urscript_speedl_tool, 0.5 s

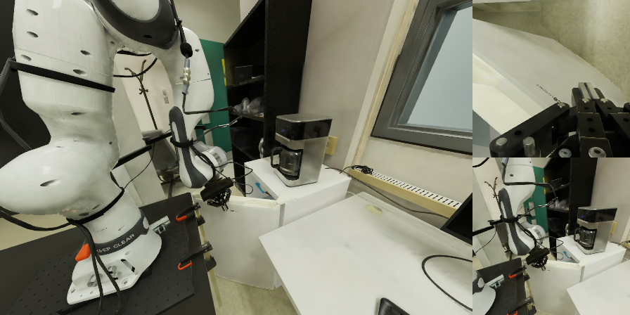R -86 493 478, 30 95 -9, -89 25 -38, 1. Camera 642, -3 42 91, 100 7 0

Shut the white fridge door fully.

speedl(in_tool([-0.002, 0.001, 0.002, 0.01, 0.01, -0.01]), a=5)
rq_move(254)
